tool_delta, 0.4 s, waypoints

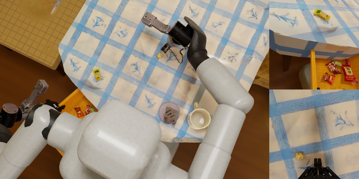R 134 1351 429, -11 98 17, 62 -7 79, 1. L -317 1455 181, 65 72 23, 62 -33 -71, 4. Camera 1400, 0 98 17, 100 0 0

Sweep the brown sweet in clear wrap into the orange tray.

R499498506501500501501 L500500500500500500496
